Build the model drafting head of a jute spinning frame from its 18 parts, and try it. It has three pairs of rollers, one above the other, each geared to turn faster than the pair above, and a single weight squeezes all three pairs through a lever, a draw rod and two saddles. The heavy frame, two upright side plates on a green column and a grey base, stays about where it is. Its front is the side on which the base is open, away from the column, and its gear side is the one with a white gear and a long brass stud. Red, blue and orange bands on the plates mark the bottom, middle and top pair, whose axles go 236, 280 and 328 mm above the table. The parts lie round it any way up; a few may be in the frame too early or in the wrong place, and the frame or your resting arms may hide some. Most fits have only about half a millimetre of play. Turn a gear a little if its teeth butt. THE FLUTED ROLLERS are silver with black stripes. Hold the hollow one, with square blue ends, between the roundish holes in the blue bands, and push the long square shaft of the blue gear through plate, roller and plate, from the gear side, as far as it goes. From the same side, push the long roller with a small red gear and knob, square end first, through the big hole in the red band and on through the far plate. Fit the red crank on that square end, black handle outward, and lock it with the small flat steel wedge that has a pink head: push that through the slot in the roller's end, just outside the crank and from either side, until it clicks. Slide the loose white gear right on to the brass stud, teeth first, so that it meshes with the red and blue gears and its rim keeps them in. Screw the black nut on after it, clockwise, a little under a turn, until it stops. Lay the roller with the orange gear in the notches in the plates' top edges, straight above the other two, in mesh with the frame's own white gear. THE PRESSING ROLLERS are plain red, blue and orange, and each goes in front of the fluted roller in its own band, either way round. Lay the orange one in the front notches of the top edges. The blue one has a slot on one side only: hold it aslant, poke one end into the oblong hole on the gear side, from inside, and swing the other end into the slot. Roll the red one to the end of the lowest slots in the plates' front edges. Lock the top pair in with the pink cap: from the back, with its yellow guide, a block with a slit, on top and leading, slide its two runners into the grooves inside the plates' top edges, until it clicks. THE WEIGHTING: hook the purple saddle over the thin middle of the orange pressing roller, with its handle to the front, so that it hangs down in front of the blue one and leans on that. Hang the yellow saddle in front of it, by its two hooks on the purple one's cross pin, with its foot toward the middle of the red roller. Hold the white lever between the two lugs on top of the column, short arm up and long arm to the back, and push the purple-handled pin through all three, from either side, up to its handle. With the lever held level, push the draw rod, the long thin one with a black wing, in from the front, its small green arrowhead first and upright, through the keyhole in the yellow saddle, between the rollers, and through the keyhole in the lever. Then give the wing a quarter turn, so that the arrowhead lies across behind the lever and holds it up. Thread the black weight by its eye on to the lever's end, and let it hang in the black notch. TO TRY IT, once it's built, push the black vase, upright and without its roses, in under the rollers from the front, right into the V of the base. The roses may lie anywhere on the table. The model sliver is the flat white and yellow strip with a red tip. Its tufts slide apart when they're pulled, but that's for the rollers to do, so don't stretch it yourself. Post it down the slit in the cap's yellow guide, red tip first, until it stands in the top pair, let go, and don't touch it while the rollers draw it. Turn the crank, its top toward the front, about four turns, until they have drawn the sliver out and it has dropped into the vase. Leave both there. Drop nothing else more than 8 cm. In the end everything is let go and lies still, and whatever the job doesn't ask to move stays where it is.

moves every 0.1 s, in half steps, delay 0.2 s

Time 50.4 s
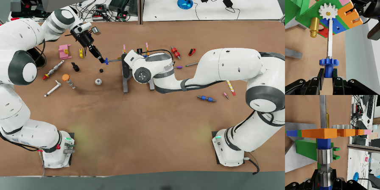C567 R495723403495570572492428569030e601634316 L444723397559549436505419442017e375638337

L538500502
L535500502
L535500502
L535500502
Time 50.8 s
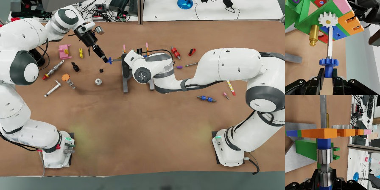C567 R495723403495570572492428569030e601634316 L450723397560549437505419442017e377639337

L535500502
L535500502
L534500500
L534500500
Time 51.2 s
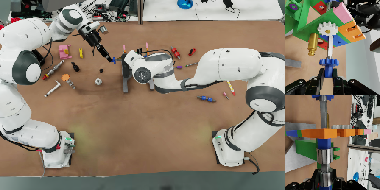C567 R495723403495570572492428569030e601634316 L456723398560549437506419442017e378640339

L523500499
L521500501
L518500500
L518500500
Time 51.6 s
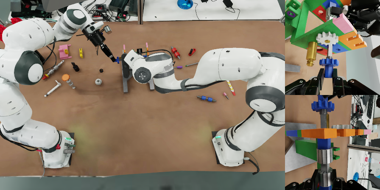C567 R495723403495570572492428569030e601634316 L460723398560549437506419442017e380641340

L516500500
L516500500
L516500500
L516500500
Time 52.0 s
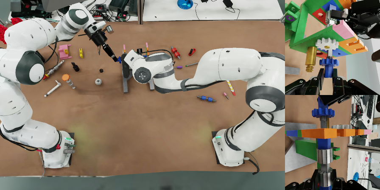C567 R495723403495570572492428569030e601634316 L463723398560549437505419442017e380642340

L513500500
L507500499
hold
hold
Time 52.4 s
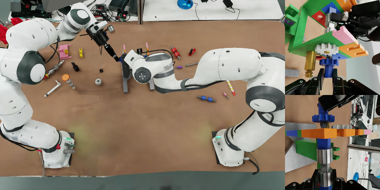C567 R495723403495570572492428569030e601634316 L465723399560549437505419442017e381642341

hold
hold
R499500498 L503500497504500502490
R500502497500498503490 L506502498505498503490
L506502498505498503490
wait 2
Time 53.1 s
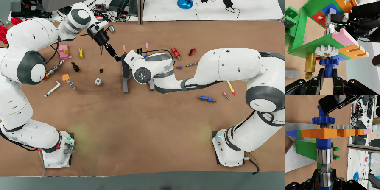C567 R495723403495570572492428569030e601634316 L466723399560550437506419441017e381642341

L496500498
L495498497
L495498497
L495498497
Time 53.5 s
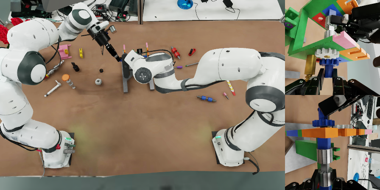C567 R495723403494570572492428569030e602634316 L467723399560550437506419441017e382642341

R500498497 L495498497
R500498497 L495498497
L495500497
L493500498
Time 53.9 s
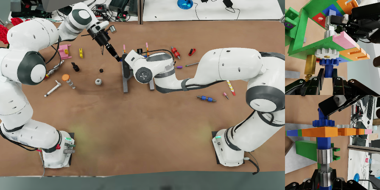C567 R495723403494570571492428569030e602634316 L467723399560551438506420441017e382642341

L493500498
L493502498
L493502498
L499502498
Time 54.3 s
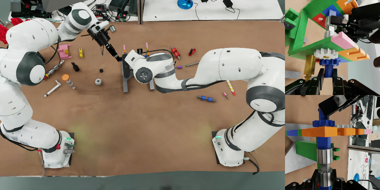C567 R495723403493570571492428569030e602634316 L467723398560551438507420440017e382641340

L504502499
L506502498
L506502498
L504502499
L504502499
L504502499
L504502499
L504502499
L504502499
L504502499
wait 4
L501502502
